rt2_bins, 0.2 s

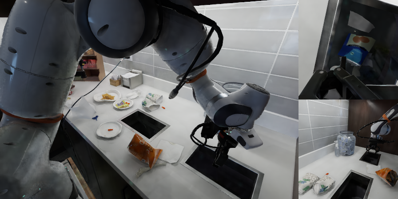R 534 -250 43, -4 14 -99, 95 32 0, 72. Camera 43 -365 569, 60 64 -48, 72 -69 -2

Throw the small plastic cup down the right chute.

0 125 124 142 122 127 128 46
